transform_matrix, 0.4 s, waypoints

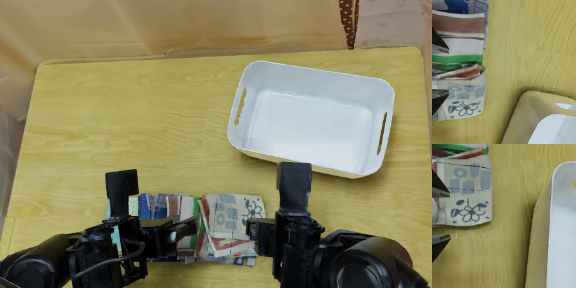R 247 -61 113, 13 37 -92, 32 -89 -31, 44. L 192 88 121, 44 -20 -87, 32 -87 37, 43. Camera 218 -135 860, 18 29 -94, 38 -90 -20
right matrix: 0.938 0.321 0.128 0.247 0.257 -0.894 0.367 -0.061 0.232 -0.311 -0.921 0.113; gripper: 0.044
left matrix: 0.838 0.320 0.442 0.192 0.442 -0.873 -0.204 0.088 0.321 0.367 -0.873 0.121; gripper: 0.043

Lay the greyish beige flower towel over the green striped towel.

right matrix: 0.934 0.296 0.201 0.260 0.225 -0.923 0.311 -0.064 0.278 -0.245 -0.929 0.136; gripper: 0.052
left matrix: 0.840 0.319 0.438 0.207 0.438 -0.876 -0.201 0.119 0.320 0.361 -0.876 0.156; gripper: 0.051
